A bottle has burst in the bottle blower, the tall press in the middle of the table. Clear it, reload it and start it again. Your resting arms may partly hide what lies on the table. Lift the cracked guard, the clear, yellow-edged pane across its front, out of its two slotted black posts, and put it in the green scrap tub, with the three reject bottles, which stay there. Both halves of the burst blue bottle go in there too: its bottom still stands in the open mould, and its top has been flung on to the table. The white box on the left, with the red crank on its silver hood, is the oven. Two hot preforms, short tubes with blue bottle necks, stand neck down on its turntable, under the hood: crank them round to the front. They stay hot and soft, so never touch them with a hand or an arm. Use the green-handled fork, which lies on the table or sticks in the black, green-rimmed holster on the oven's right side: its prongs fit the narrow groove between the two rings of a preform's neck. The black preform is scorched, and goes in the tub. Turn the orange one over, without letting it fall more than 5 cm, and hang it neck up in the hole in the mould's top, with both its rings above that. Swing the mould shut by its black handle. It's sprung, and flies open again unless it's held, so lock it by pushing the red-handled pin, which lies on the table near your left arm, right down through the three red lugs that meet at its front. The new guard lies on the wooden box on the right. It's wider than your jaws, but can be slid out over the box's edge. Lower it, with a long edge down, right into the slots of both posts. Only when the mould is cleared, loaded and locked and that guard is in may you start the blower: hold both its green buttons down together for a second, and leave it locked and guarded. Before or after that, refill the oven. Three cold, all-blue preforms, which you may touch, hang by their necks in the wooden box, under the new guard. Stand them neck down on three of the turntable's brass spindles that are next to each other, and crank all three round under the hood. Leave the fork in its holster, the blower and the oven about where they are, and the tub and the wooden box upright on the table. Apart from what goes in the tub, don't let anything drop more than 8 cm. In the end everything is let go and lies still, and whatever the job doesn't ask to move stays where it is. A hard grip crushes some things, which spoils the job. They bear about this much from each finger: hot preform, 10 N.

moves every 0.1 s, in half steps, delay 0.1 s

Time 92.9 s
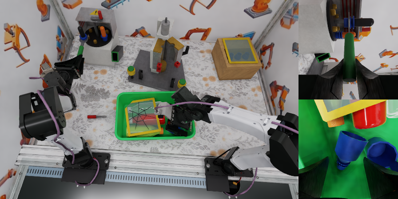C562 R533697318457590504516503599068 L423662390504494600499400494020

R515356529505512511500
R516384543509514514500
R518418551510514516500
R521444557508512517500
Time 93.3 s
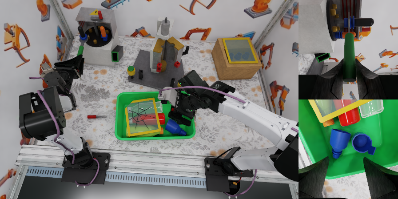C562 R534679326453588512524499597068 L423662390504494600499400494020

R520454567511512520493
R514456579516512523493
R512462589520512526500
R502466578519506522500
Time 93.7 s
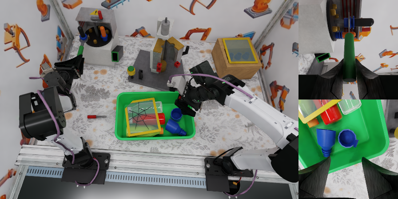C562 R541676337450584522538499593062 L423662390504494600499400494020

R499470582522506524500
R500472588522508524500
R507470603525512527500
R505474585521508522500
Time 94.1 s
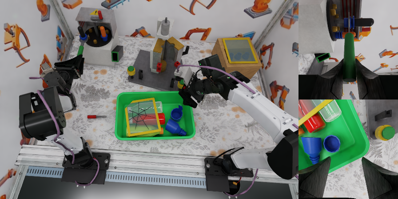C562 R543675347446578530545496589062 L423662390504494600499400494020

R503474585521508522492
R506474587520510524492
R513474600522514526495
R509474582519512522500
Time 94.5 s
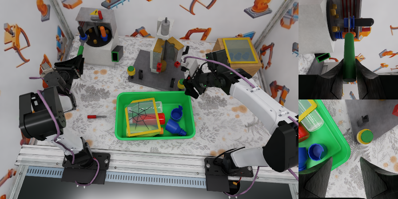C562 R546675358443572540552494585054 L423662390504494600499400494020

R507470583519512522495
R508468588520512524495
R516470603522518526500
R510466586521514522500
